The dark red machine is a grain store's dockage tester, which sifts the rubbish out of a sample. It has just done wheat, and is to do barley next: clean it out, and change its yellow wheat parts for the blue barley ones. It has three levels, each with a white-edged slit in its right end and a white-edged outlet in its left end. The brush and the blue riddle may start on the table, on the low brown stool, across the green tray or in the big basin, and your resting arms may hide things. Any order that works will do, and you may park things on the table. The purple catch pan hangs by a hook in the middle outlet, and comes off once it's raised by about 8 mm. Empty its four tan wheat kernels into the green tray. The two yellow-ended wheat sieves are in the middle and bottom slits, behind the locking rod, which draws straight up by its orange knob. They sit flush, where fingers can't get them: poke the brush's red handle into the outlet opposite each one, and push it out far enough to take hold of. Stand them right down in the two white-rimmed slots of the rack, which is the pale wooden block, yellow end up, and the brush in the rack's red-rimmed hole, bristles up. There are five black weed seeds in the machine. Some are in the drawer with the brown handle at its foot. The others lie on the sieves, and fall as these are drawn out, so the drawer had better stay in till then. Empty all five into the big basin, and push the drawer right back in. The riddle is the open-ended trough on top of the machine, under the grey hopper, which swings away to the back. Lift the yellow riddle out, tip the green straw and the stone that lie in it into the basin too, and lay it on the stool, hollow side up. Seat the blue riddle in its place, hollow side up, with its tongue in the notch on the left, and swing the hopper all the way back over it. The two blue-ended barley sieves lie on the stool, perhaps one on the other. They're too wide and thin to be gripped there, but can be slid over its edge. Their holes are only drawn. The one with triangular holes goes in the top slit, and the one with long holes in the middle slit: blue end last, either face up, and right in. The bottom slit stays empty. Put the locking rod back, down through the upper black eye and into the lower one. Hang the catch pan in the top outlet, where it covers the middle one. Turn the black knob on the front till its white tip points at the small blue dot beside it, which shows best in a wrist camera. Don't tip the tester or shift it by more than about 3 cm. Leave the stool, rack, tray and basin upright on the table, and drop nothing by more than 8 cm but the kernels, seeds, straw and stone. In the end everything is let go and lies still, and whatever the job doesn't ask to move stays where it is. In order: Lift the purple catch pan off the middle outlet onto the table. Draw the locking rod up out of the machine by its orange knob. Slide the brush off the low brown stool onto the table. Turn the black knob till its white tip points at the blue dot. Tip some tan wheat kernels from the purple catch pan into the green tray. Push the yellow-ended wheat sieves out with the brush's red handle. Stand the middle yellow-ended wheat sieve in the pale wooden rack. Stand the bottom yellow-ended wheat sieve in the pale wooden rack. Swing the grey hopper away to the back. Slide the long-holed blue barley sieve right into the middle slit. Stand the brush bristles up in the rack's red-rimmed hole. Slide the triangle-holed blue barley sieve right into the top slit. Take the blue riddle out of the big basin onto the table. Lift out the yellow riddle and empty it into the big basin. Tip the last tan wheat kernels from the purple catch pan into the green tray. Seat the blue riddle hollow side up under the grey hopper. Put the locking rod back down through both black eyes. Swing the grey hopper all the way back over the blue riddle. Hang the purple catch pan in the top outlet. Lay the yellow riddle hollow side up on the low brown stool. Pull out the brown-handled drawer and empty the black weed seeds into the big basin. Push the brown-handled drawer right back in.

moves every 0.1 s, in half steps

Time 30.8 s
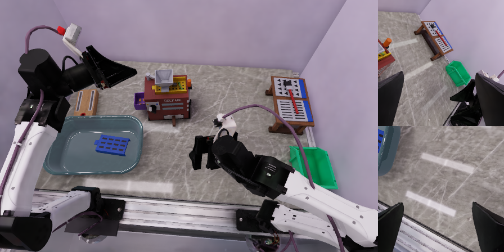C561 R515666319457557570590531530086 L461614356580499560543431442086

R504498530510494501500 L490524503507494507500
R505494560519486504500 L483548508514490516500
R506492580527482505500 L477562509519486522500
R495476589535474508500 L471558512527484527500
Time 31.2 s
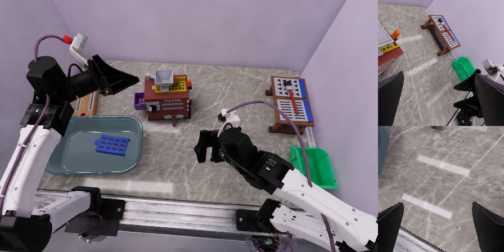C561 R519669327459556572591529530086 L460623357579504561547433443086

R480462589542464511500 L467552512536482530500
R472460584542462511500 L465546514538482530500
R474460588543460509500 L464548516540480531500
R475458590545460509500 L464546520540480531500
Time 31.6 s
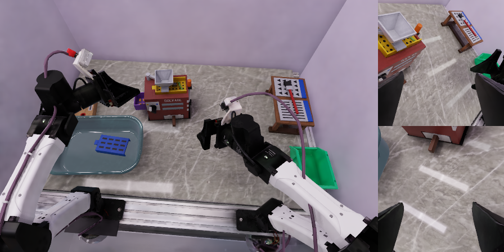C561 R521669341450546573587527542086 L457634357574508567559444441086

R474456586545460509500 L466544520540480531500
R476456587548462510500 L464544520540480531500
R478452587550462510500 L464542522542480533500
R480452583548462510500 L466538520540482531500
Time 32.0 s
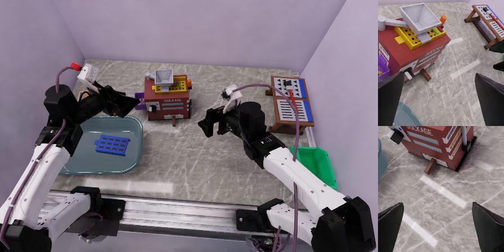C561 R521669355440535572580523556086 L453646358568510573570459441086

R480450585550462510500 L466538522542482531500
R482444583552462510500 L466534522542482531500
R480432583554466510500 L468530522540484529500
R479422563547472508500 L474508519535486524500
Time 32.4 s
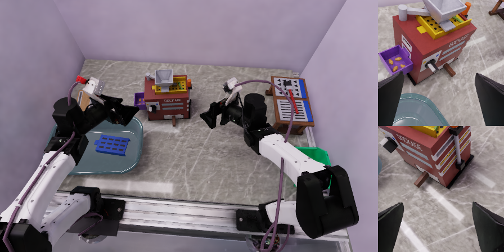C561 R522672367431526567572518567086 L448657360561512578578475443086

R478418553547474508500 L478498519535488520500
R481424545543476507500 L482494516532490518500
R487436546539480505500 L483496512530490517500
R491448541533482504500 L485496512526492515500
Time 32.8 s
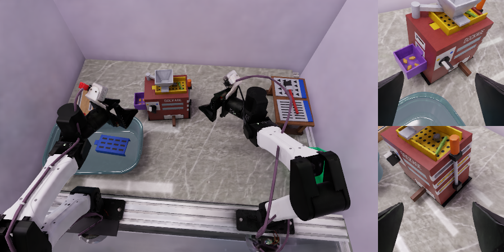C561 R520668373425517563565512575086 L446662361557510582582485445086

R492450535529486505500 L489490509526494513500
R490448531529486505500 L491486509524494511500
R489450529527488505500 L493486509521496510500
R489454527527488503500 L493486507521496510500
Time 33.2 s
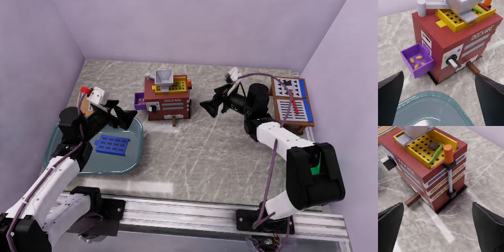C561 R521666377422512561562509578086 L445664362555509583584491446086

R493456527525490503500 L493488507521496510500
R493458525523492503500 L493490507519496508500
R494458519520492502500 L495484507517496506500
R494460515518494502500 L497478506515498504500
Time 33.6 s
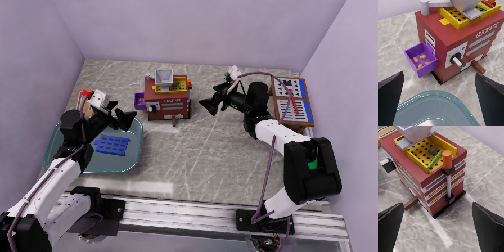C561 R520666379420510560560507580086 L444665362553508584585494447086

R493460511516496502500 L499476506513498505500
R493462511516496502500 L501478506513498505500
R495466511516496500500 L501480506512498503500
R495466511514496500500 L500480504510500503500
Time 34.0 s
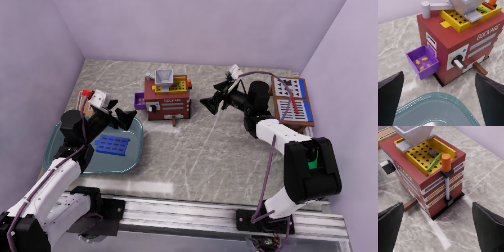C561 R520664380420508559560505580086 L444664362553506585585497447086

R495470509512498501500 L498484504508500501500
R497480504508498501500 L498490502
R498494502 L498494500
hold
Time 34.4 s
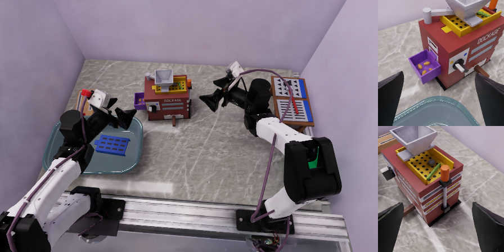C561 R520660381419505559559501581086 L444663363553504585585499447086

hold
hold
hold
hold
R480506517491500489460 L489518511488488501460
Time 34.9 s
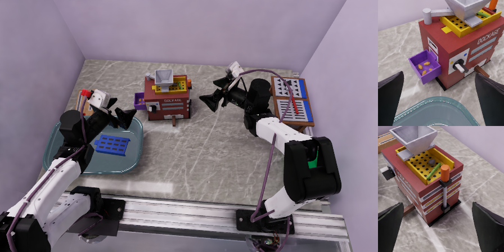C561 R520660381419505559559501581081 L444663363553504585585499447081

R458512533483500476460 L479538525478476505460
R441520547474500465460 L479554543468466506460
R435540546465500458485 L482564554461458507474
R444572541461504458490 L487562562459454509478
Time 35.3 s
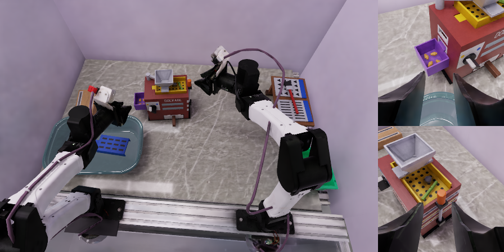C561 R510655390419515556556496583035 L443670368542516589591497458028

R454594538459506461500 L488558564461450509489
R463600525466508470500 L486556564461448507500
R468592516473506479500 L483558562461446507500
R475566507482504486500 L483558560460446505500
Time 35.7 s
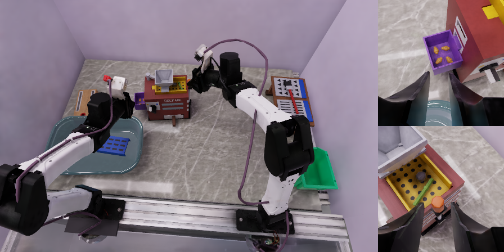C561 R503667396423533554558500582034 L443678377523535591597496477022

R477540509491504493500 L485556558463446507500
R483518506496502497500 L484558554466450504500
R488508501 L485558546470458504500
R492504497 L484552536476466503500
